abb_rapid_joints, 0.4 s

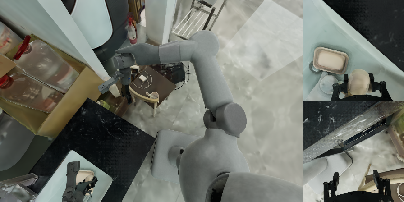R joints 111 60 -125 -78 64 47 60, 459 -290 25, 3 43 -90, 72 -64 -28, 69. L joints -100 36 110 -76 -51 51 -47, 528 183 3, 16 -17 -97, -90 -44 -7, 42. Camera 251 -78 750, 7 -30 -95, -98 -22 0
T_ROB_R: MoveAbsJ [111.0,60.1,-125.3,-78.1,64.1,46.7,59.5], vmax, fine, tool0;
T_ROB_R: g_MoveTo 69.4;
T_ROB_L: MoveAbsJ [-100.4,36.1,110.3,-76.3,-51.0,51.4,-47.0], vmax, fine, tool0;
T_ROB_L: g_MoveTo 41.9;

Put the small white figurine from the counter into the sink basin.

T_ROB_R: g_MoveTo 70.4;
T_ROB_L: MoveAbsJ [-91.5,37.5,107.6,-73.4,-55.1,53.5,-36.4], vmax, fine, tool0;
T_ROB_L: g_MoveTo 0.0;
